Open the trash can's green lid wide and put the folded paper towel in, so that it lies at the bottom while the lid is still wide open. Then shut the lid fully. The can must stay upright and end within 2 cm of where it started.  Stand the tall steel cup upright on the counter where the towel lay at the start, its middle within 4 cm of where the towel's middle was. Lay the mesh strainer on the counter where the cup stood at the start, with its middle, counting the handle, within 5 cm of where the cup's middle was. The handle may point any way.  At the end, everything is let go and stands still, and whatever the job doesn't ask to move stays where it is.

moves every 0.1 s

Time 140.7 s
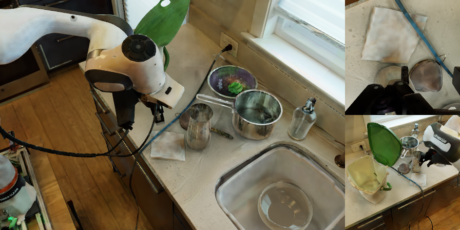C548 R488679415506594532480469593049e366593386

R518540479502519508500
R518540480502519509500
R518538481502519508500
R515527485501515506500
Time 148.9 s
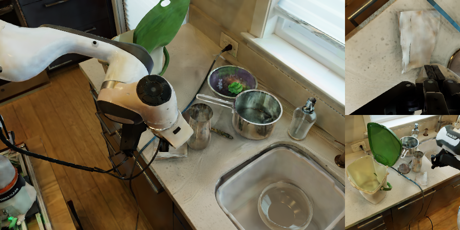C548 R494686400505593537505463593000e375594384

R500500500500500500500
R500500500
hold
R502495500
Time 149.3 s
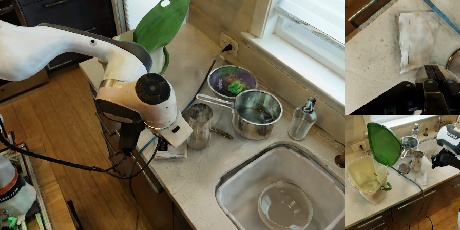C548 R493686400504593537505463593000e374594384

R502493500
R502493500
R503508502499499499519
R504523505497499500519
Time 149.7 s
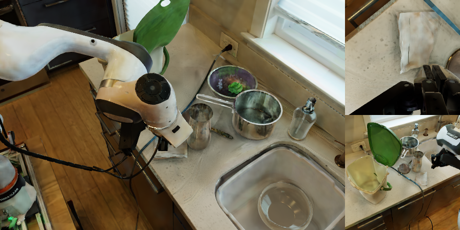C548 R494687400505593536504463593007e375594385

R504526505497499500516
R504536505496498501526
R504541505495498502519
R504535503495498501518
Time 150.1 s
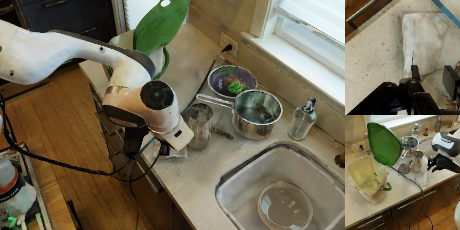C548 R494697403503594535504465594033e379595385

R504537503495498501524
R504539503494497501515
R503529501495498501514
R503529502496498501506
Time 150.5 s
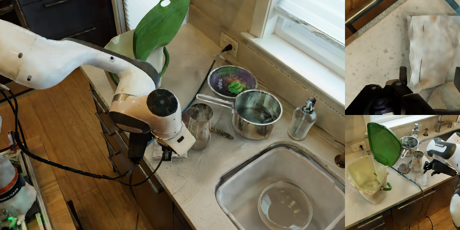C548 R495708405501595532503468595053e384597386

R502526503497499500500
R502525503497499500500
R501518502
R501515503
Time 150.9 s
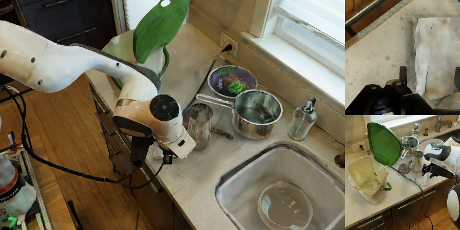C548 R495715406501595531502469595052e388598387

R502513502
R502512502
R502511503
R501509503
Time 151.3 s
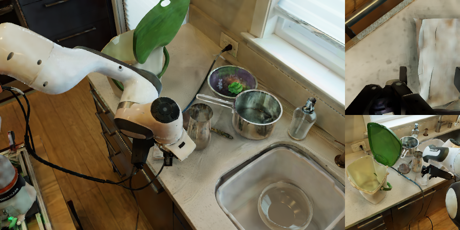C548 R495719407500596530502470595052e389599387

R501508503
R501508503
R502508503
R502507503
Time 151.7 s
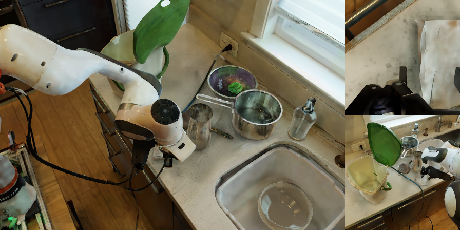C548 R495721407500596529502471596052e391600388

R502504503500500499460
R502502502500500499460
R501500502500500499460
R501499501500500499460
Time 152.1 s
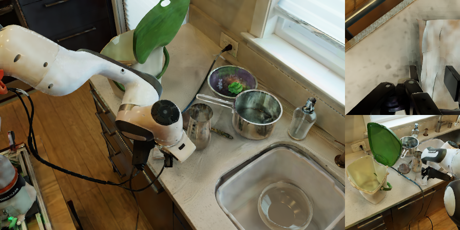C548 R496722408501596529502471596027e391600388

R501499501500500499469
R500499501500500500478
R499500499500500500485
R498502498500500501490
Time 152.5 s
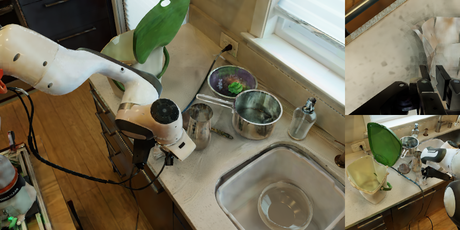C548 R496721409502595530502470595011e391600388

R498502497500500501490
R498502497500500501490
R498502498
R498502498
R498502498
R499502499
R498502499
R498502500
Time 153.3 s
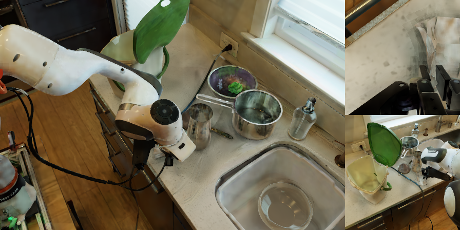C548 R496721408502595530502470595011e391600388

R498502500
R498502500
R499502500
R499502501
R499502501
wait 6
R499487499
R499473496
R499455494
R501439493
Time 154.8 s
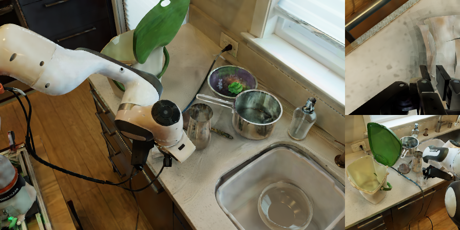C548 R494719407499595531502469595010e389599387

R504421492
R504411492498501497490
R504429494498502497490
R503427493498502498490
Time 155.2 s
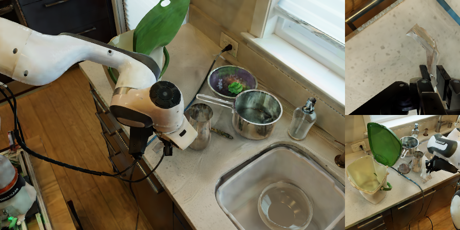C548 R495702405499595531500469595010e382596386

R502426492498502499490
R503441493497502499490
R505456494497503498490
R504473496497503499490
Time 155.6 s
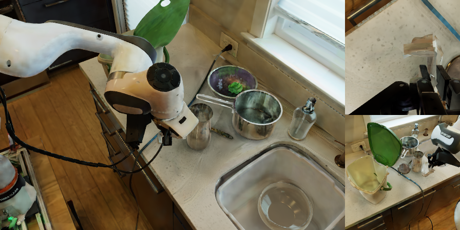C548 R494687404500595532499468595010e378595385

R503483497497503499490
R504486496497503499490
R505486496497503499490
R504487498498503499490
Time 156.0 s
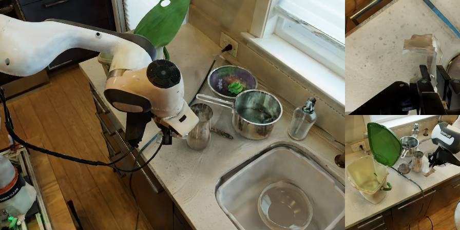C548 R495685403500595530501470595010e377595385

R502489500
R500493501
R499497501
hold
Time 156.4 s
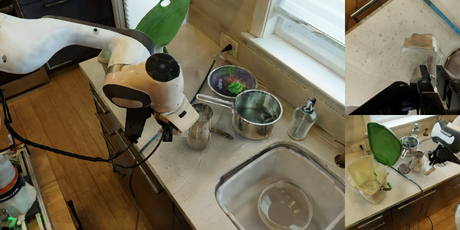C548 R495683403501596529502471596010e376595385

hold
R499502499
R499502500
R500502500
R500502500
R500502500
R500502500
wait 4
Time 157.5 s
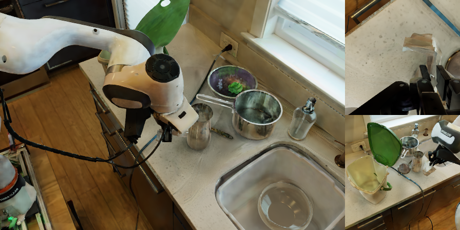C548 R495683403501596529503471596010e376595385

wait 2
R485486510500506500490
R470471521499513500490
R455457530499520500490
R443447535498523499490
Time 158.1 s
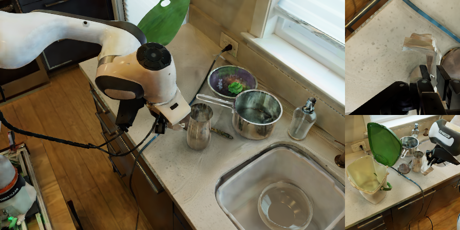C548 R490677408503596529514471595010e369594386

R436444536498525499490
R433445534498525500490
R434449533498525500490
R436452533498525500490
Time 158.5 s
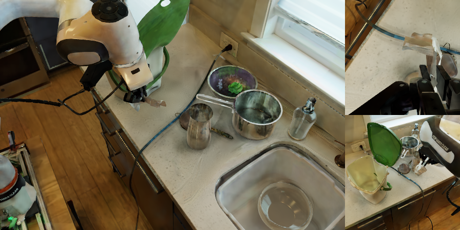C548 R474660420510596525536473589010e349593386

R445461531498521500490
R452468529499517500490
R459474527499515500490
R472483517500510501490
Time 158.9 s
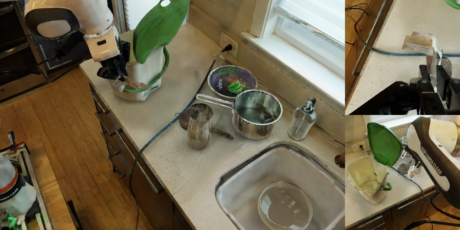C548 R462651429514597522549474583010e336595386

R474485520500508501490
R473485524500507501490
R470483531500508501490
R468481537500506501490
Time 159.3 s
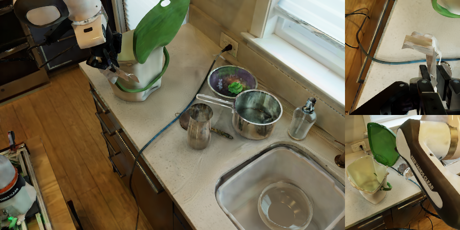C548 R454647436515597519555476580010e330597387

R468479541501505501490
R469479542502504501490
R478483531502503501490
R481485534503502501490
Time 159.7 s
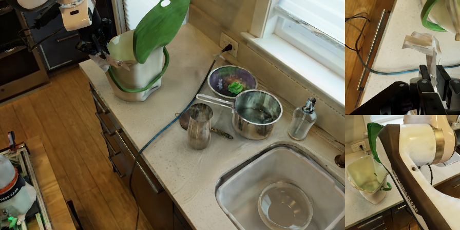C548 R447643447517597517557476578010e327598387

R482486538503501502490
R481485545503501502490
R485486551503501502490
R490486555503501502490
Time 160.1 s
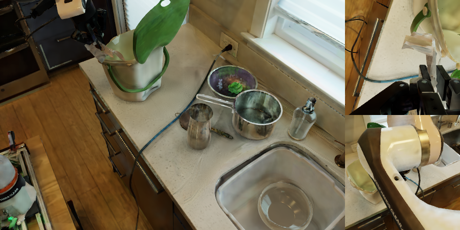C548 R442641457518597517558476578010e327598389

R495488552504500503490
R504490553504500503490
R512492553504500503490
R517492553504501503490
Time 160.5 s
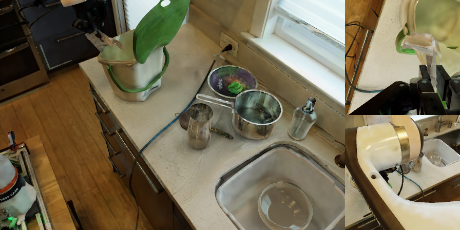C548 R441640470517597517558476578010e333596391

R525494552504501502490
R531494550503501501490
R535495550
R530494539
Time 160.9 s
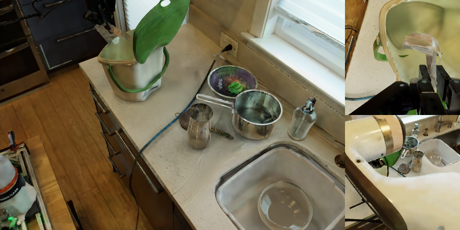C548 R447641483516597518558476578010e345594395

R530495540
R531494541
R533495546
R527495539
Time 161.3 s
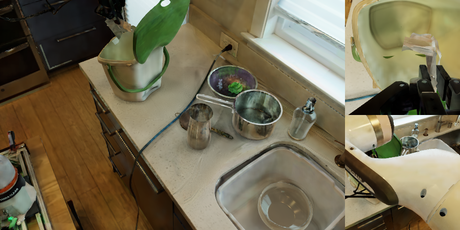C548 R454642492516597517558476578010e357594398

R528502539502501502490
R528509538501501503490
R525510535501501503490
R519522530499501505490
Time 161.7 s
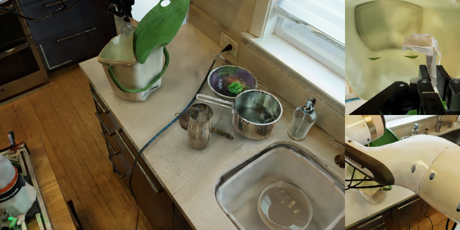C548 R460645499516597516558478578010e369595400

R514531525498501506490
R509535520497501506490
R505539516496501506490
R503541512495501506490
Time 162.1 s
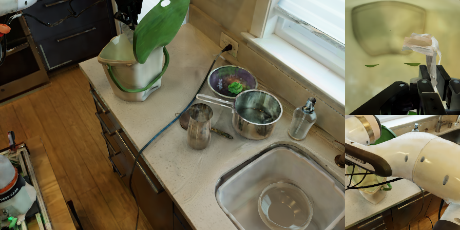C548 R464657503511599512559484579010e380598403

R501543510494501506490
R501532508496501505490
R500534507495501505490
R500536505495502505490
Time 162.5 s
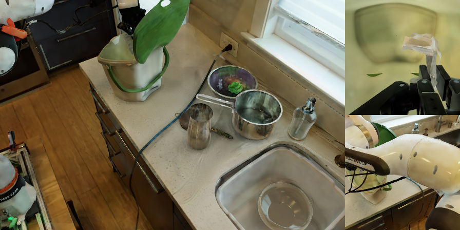C548 R464669504506600507559491580010e386601405

R500542504494502505491
R500535504495502505491
R500538503496502504491
R499540502497501502491
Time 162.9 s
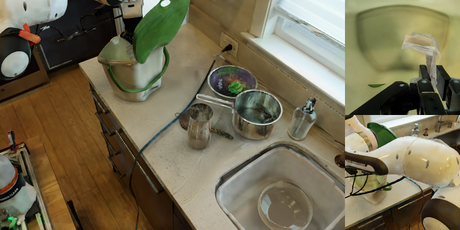C548 R464680504501600502560498580010e391604407

R499544501
R499536502
R497538499
R495539495
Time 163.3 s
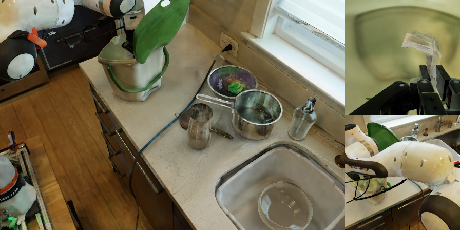C548 R463692504499600501559500581010e394605408

R495532495
R490530488
R486527481
R482526475
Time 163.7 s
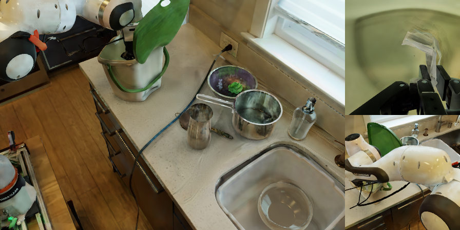C548 R462701502499600500559500581010e394605407

R479524469500502498491
R483514475
R488505482
R494498489501502499521
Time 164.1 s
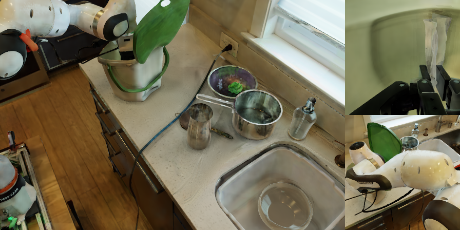C548 R457708496500600498559501580010e389602405

R496496494502502499521
R498496497502502499520
R498497498502501500511
R498498499
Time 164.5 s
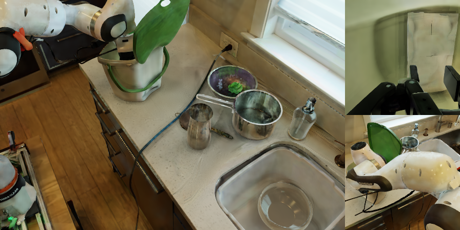C548 R457707494501600500561500579031e387601405

R498499500
hold
R499501502
R500501503
